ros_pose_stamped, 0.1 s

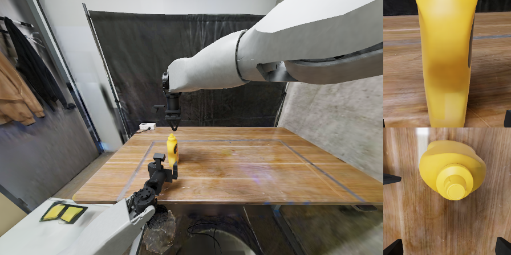R 647 150 251, 0 0 -100, 100 5 0, 71. L 561 187 81, 98 -12 -14, -12 -99 -1, 88. Base. Camera 149 60 483, 90 1 -44, 1 -100 0
right_pose: {position: {x: 0.6473, y: 0.1500, z: 0.2506}, orientation: {x: 0.689, y: 0.725, z: 0.000, w: 0.002}}
right_gripper: {position: 0.0709}
left_pose: {position: {x: 0.5613, y: 0.1867, z: 0.0813}, orientation: {x: 0.753, y: -0.047, z: 0.655, w: 0.037}}
left_gripper: {position: 0.0884}
base: {forward: 0.0000, left: 0.0000, turn_left: 0.000}

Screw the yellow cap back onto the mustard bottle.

right_pose: {position: {x: 0.6474, y: 0.1501, z: 0.2506}, orientation: {x: 0.689, y: 0.725, z: -0.001, w: 0.003}}
right_gripper: {position: 0.0725}
left_pose: {position: {x: 0.5606, y: 0.1866, z: 0.0856}, orientation: {x: 0.751, y: -0.048, z: 0.657, w: 0.038}}
left_gripper: {position: 0.0896}
